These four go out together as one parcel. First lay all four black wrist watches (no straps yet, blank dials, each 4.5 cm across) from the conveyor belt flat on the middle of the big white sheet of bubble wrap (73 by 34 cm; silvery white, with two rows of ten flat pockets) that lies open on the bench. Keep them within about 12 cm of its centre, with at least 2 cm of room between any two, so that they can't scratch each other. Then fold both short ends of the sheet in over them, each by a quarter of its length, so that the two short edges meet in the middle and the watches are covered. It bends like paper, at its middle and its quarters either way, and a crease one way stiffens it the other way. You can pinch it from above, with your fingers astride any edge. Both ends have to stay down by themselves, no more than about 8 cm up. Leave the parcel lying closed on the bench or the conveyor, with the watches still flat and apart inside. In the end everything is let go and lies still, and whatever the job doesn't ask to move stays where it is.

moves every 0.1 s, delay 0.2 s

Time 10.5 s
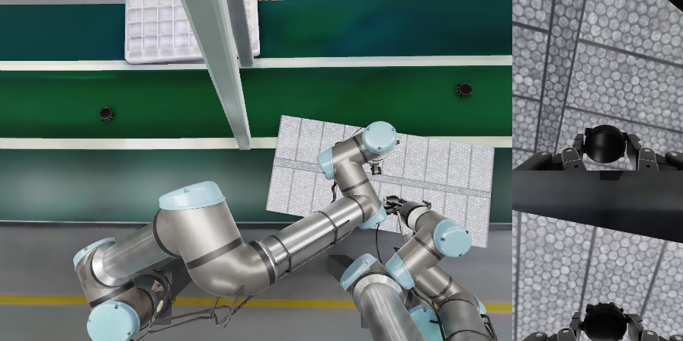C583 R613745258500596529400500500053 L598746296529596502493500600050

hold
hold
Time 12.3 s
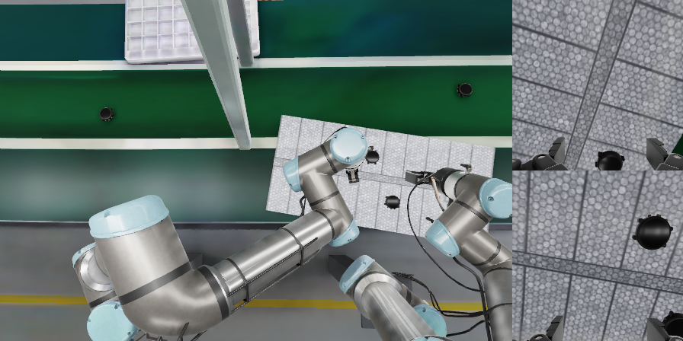C583 R631729283500596529400500500087 L571729288529596504484500599087

R569509599 L385499469500479500500
R569509599 L385499469500479500500
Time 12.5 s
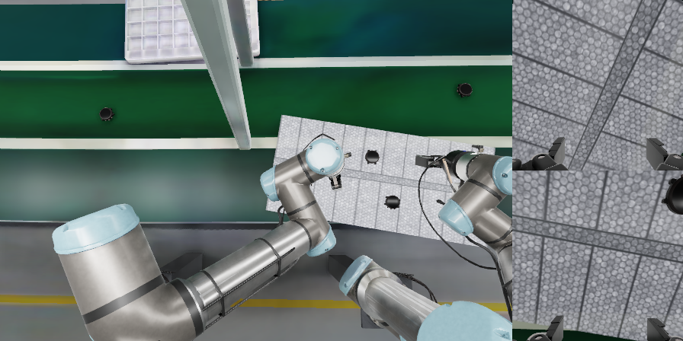C583 R640730295500596529400500500087 L558728284528596507476500597087

R569509598 L386499469500479500500
R568509598 L386500471500479500500
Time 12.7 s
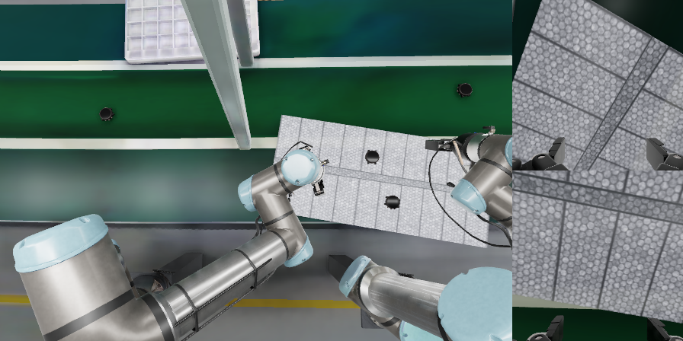C583 R648730307500596530400500500087 L544728280527596510468500595087

R568509597 L385500472500479500500
R563508590 L385500476500479499500
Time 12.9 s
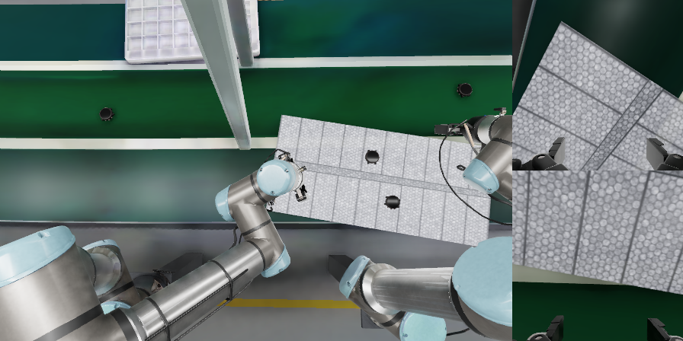C583 R657731319500596530400500500087 L530728277526596512460500591087

R558508583 L384501480500479499500
R548507569 L383501488501479499500
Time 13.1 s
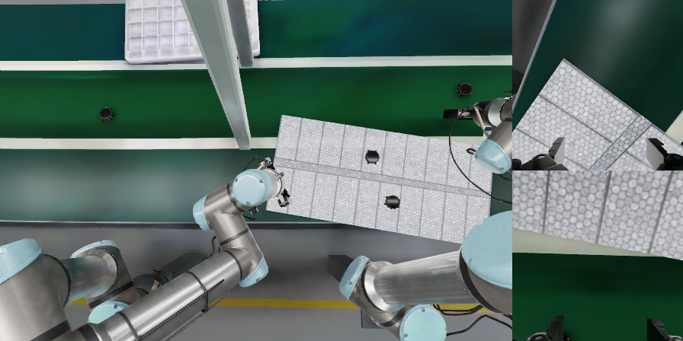C583 R665732331500596530400500500087 L517728273525596514452500588087

R540506558 L383502494501479500500
R529505543 L383502504500479500500
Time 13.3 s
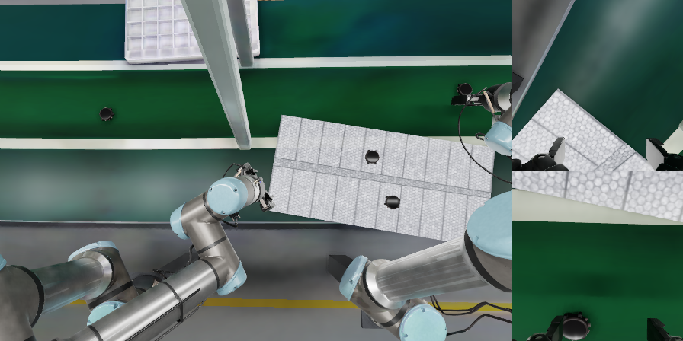C583 R672733341500596530400500500087 L503728271524596516444500583087

R521504531 L383503511500479500500
R513503519 L385503521500479500500
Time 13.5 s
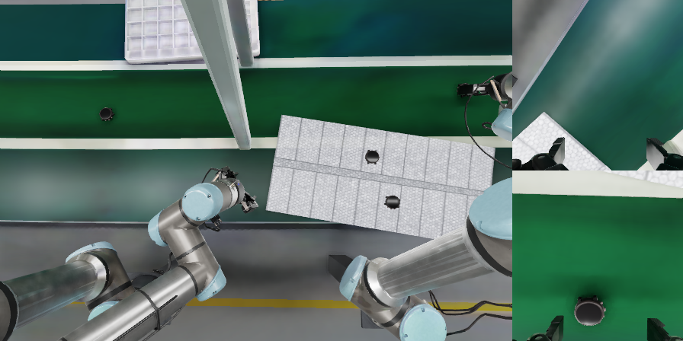C583 R678734349500596530400500500087 L489728270523596518437500578087

R507502511 L387504528500479500500
R503502506 L390504537500479500500
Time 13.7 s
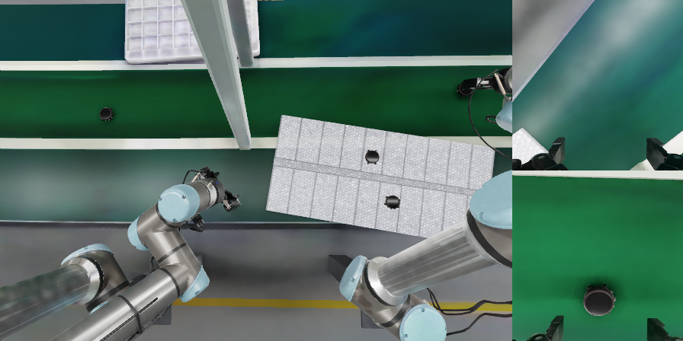C583 R681734353500596530400500500087 L475728271521596520431500572087

R501501503 L392505544500479500500
L396505551500479500500
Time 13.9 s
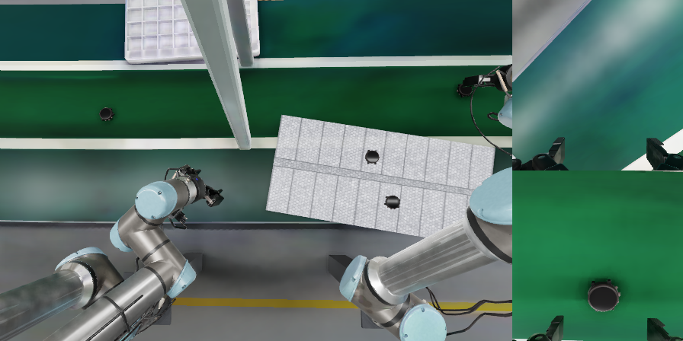C583 R682734354500596530400500500087 L461729275519596522424500566087

L398506557500479500500
L401505562501479500500
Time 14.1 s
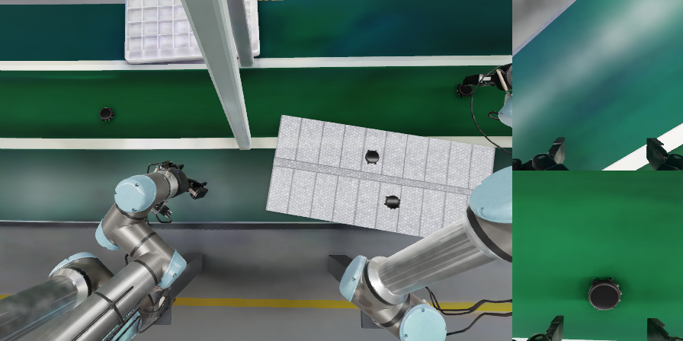C583 R682734355500596529400500500087 L448730280517596524419500559087

L402505565501479500500
L403505567501479500500
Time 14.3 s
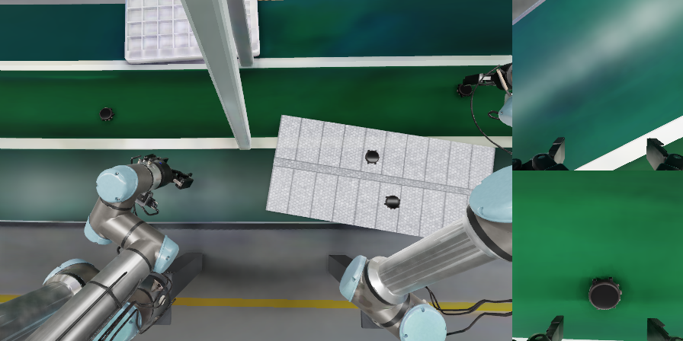C583 R682734355500596529400500500087 L436730287515596525414500551087

L403506568500479500500
L403506568500479500500
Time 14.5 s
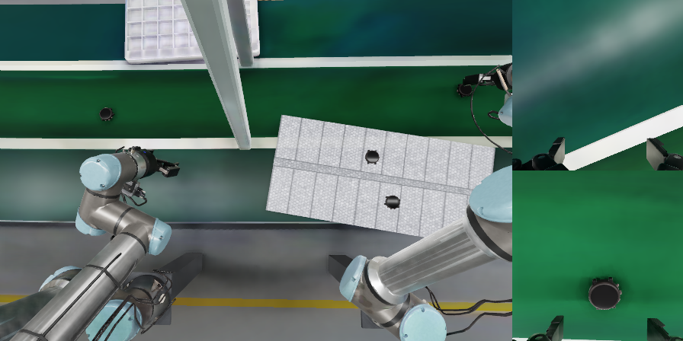C583 R682734355500596529400500500087 L422731297512596527409500542087

L403506568500479500500
L403507568500479500500
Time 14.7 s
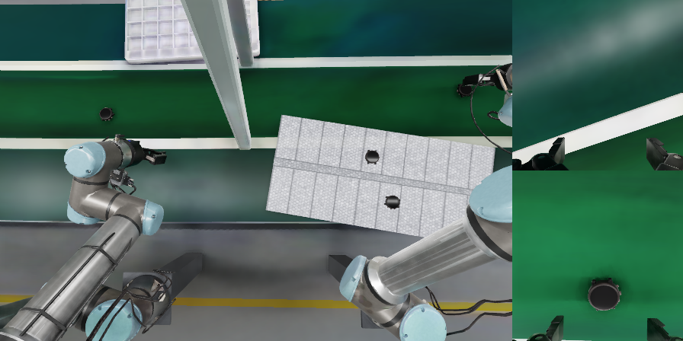C583 R682735355500596529400500500087 L414731303510596528406500535087

L403507567500479500500
L410506562500481500500
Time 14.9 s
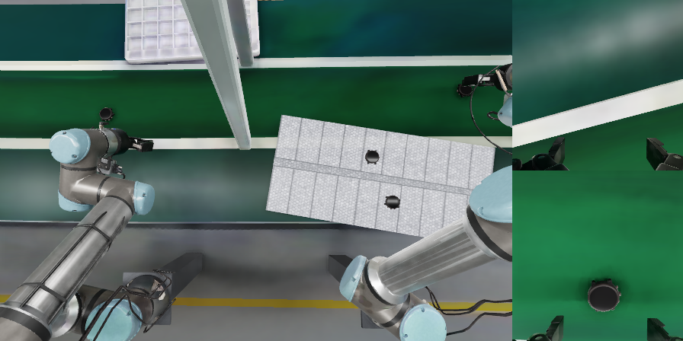C583 R682735355500596529400500500087 L402732311508596528404500527087

L417506557500482500500
L430505548500485500500
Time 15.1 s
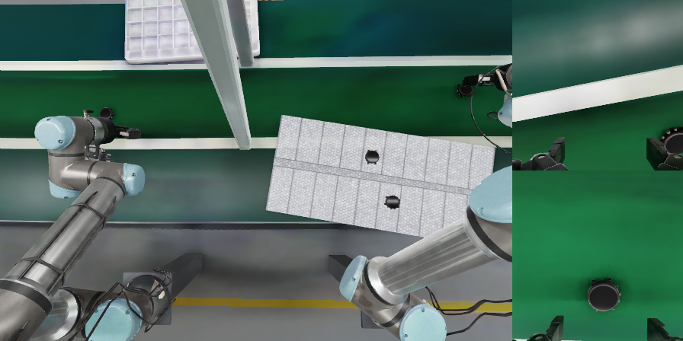C583 R682734355500596529400500500087 L391733320505596529402500519087

L441504540500487500500
L456503529500490500500
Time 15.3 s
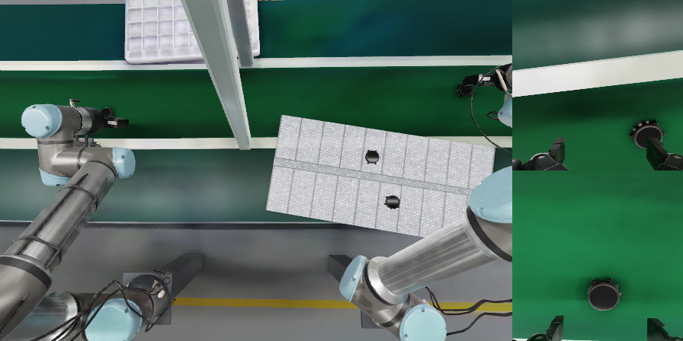C583 R682734355500596529400500500087 L379734329503596529400500509087

L467502521500493500500
L479501513500495500500
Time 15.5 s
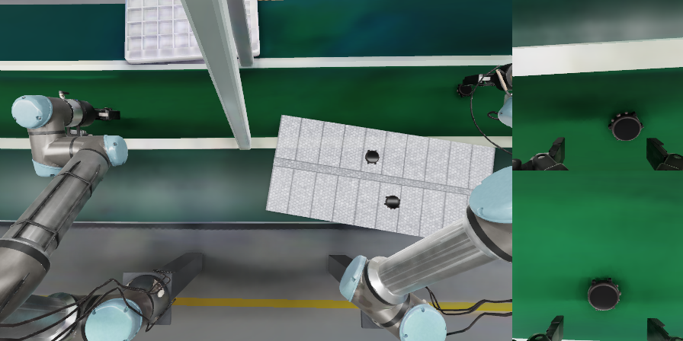C583 R682734355500596529400500500087 L374734332501596529400500506087

L487501507
L493501503
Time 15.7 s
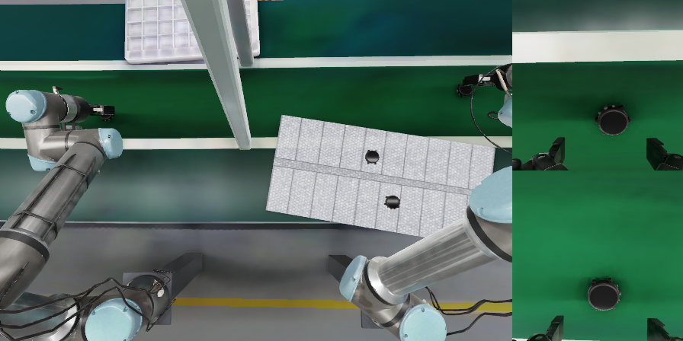C583 R682734355500596529400500500087 L369734335500596529400500502087

L496500501
L497500500
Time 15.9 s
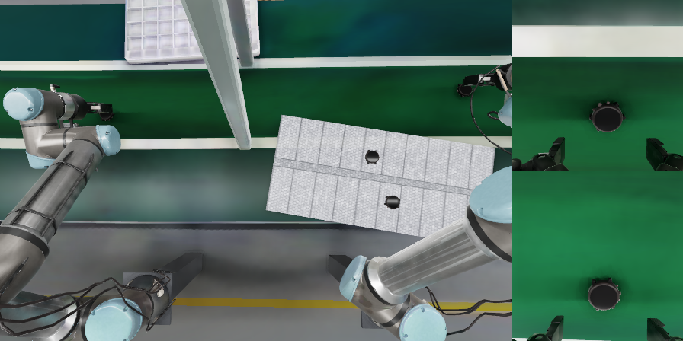C583 R682734355500596529400500500087 L368734336500596529400500501087

L498500500
L498500500
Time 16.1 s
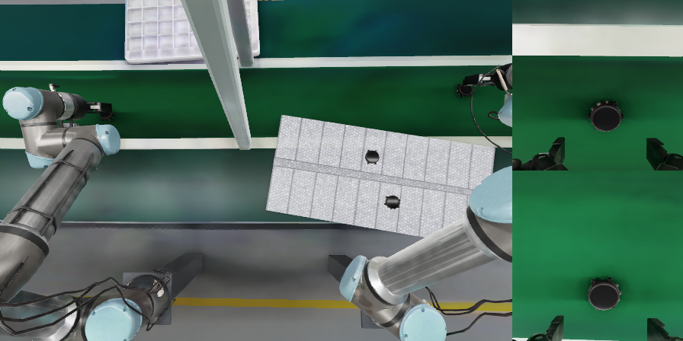C583 R682734355500596529400500500087 L367734337500596529400500500087

hold
hold
hold
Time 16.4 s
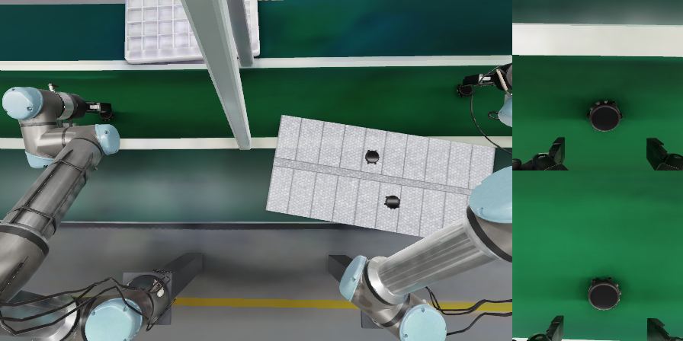C583 R682734355500596529400500500087 L367734337500596529400500500087

R500508500500500501482 L500508500500501500483
R500515500500500501482 L500516500500501500483
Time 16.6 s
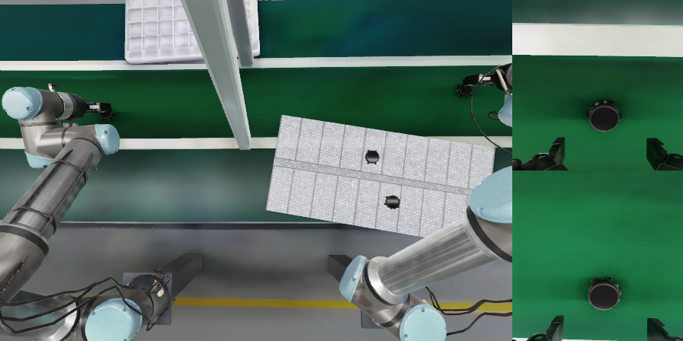C583 R682734355500596529400500500087 L367734337500596529400500500087

R500526501500500500482 L499527500500501500483
R500535501 L499537500
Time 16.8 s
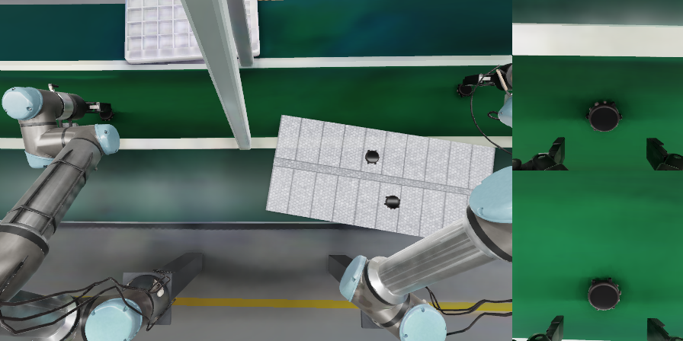C583 R682735355500596529400500500087 L367735337500596529400500500087

R499537501500500500492 L499539500500500500494
R499536501 L499538500
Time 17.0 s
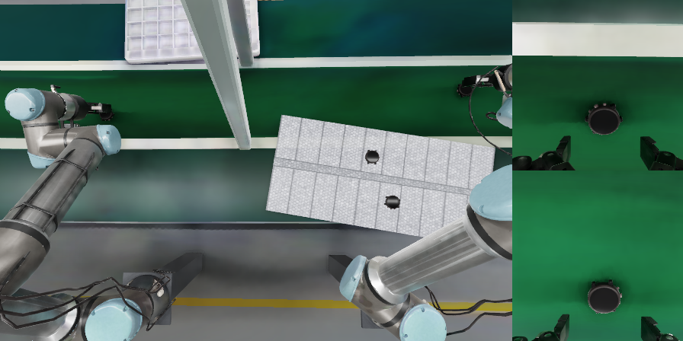C583 R682737355500596529400500500073 L367738337500596529400500500073

R499529501 L499530500
R499522501 L499523499
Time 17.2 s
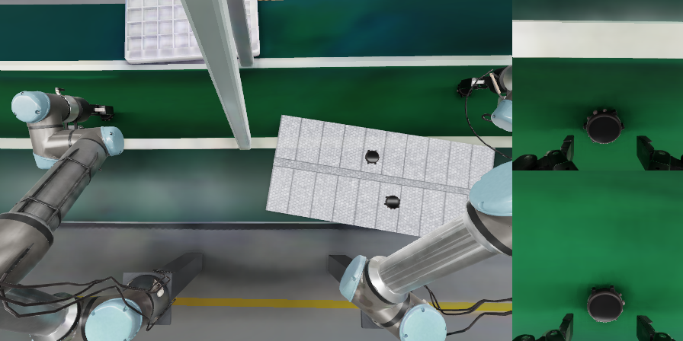C583 R682742355500596529400500500069 L366742337500596529400500500070

R499514501 L500514499
R499508501 L500508499
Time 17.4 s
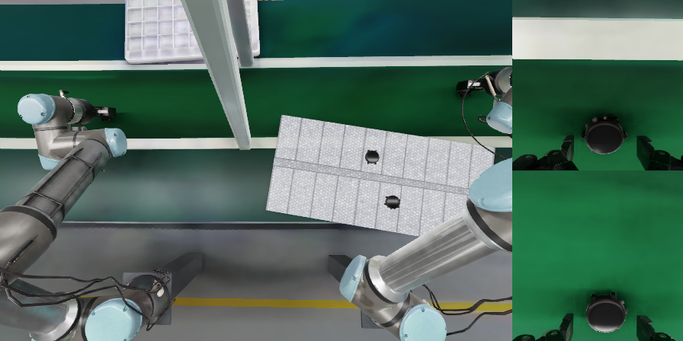C583 R682745355500596529400500500069 L366746337500596529400500500070

R499505500 L500504500
R499503500 L500502500
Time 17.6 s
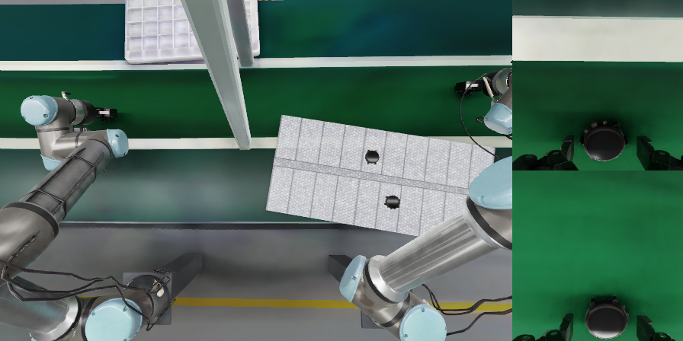C583 R682747356500596529400500500069 L366748337500596529400500500070

hold
hold
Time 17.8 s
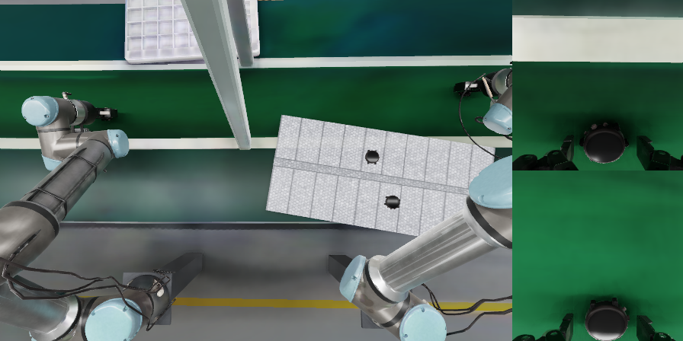C583 R682748356500596529400500500069 L366749337500596529400500500070

hold
R500499500500500500460 L501500500500500500460
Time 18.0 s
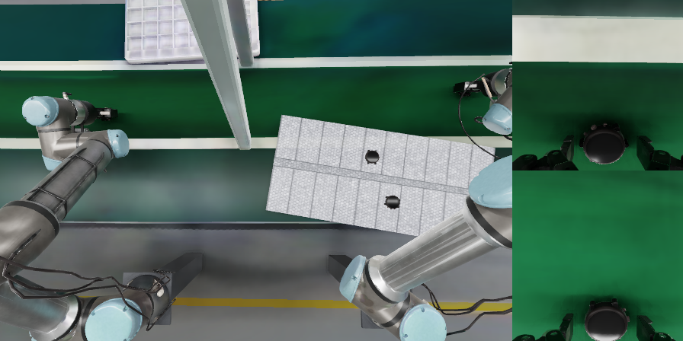C583 R682748356500596529400500500069 L366749337500596529400500500070

R500499500500500500460 L501500500500500500460
R500499500500500500460 L501500500500500500460
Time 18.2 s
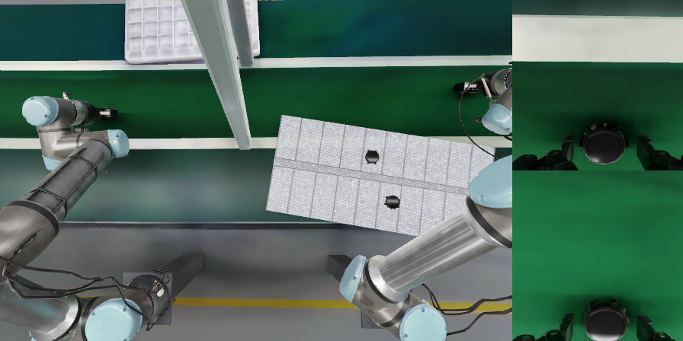C583 R682748356500596529400500500069 L366749337500596529400500500070

hold
R500499500500500500460 L500500500500500500460
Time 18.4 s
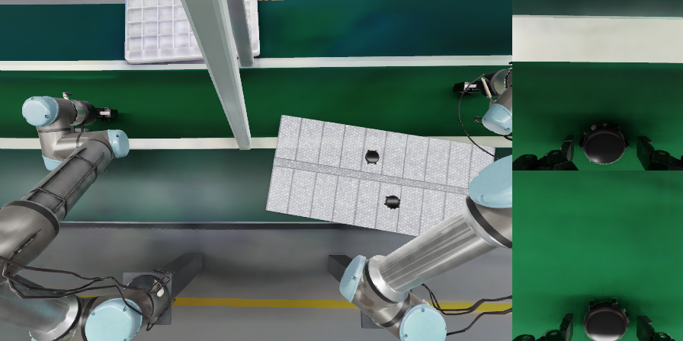C583 R682748356500596529400500500064 L366749337500596529400500500064

R500499500500500500460 L500500500500500500460
R500499500500500500460 L500500500500500500460
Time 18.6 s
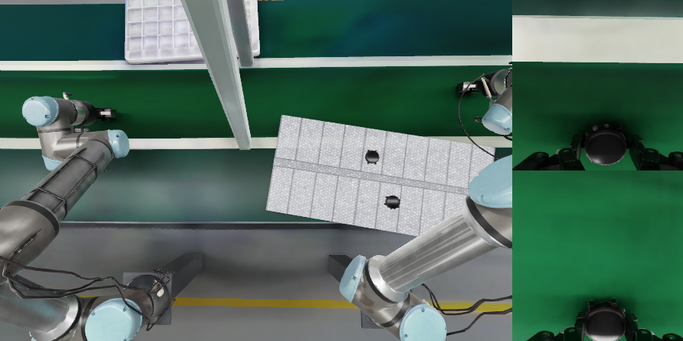C583 R682748356500596529400500500044 L366749337500596529400500500055

R500489500500500500460 L500489500500500500460
R500478500 L500478500
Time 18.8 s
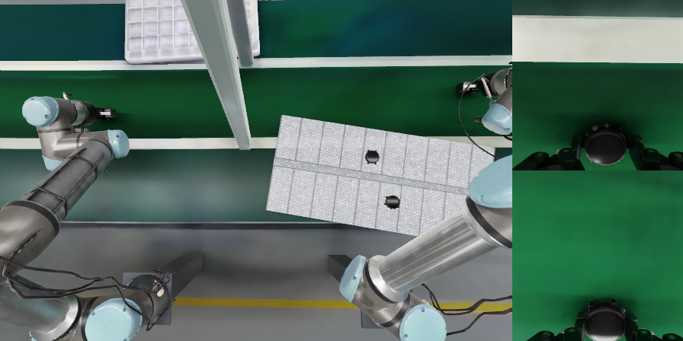C583 R682748356500596529400500500044 L366749337500596529400500500055

R497458497 L504456497
R495441493 L508437495
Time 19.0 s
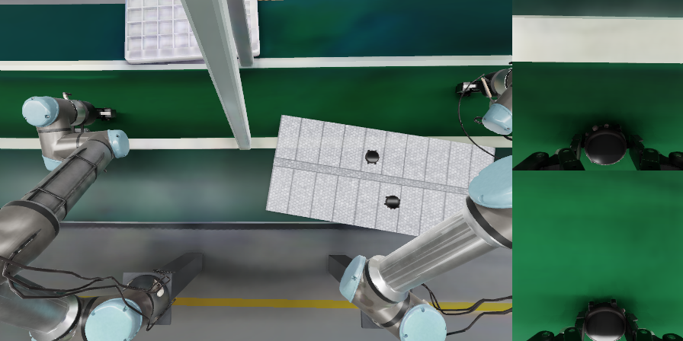C583 R682748355500596529400500500044 L366749337500596529400500500055

R481440474 L528436480500506500490
R468445455 L547440466500512500490
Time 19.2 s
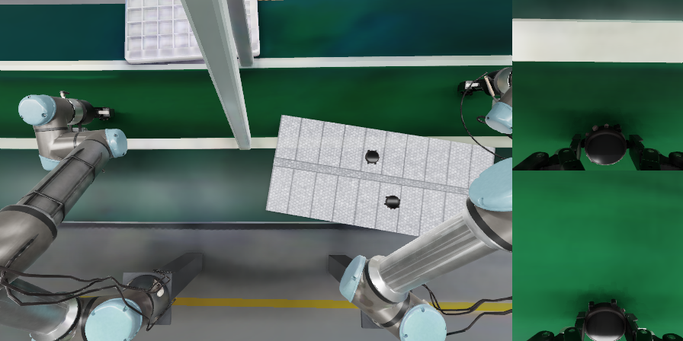C583 R681744355500596529400500500044 L366745336500596529400500500055

R454463437 L566458452500518500490
R446478425 L579473442500523500490
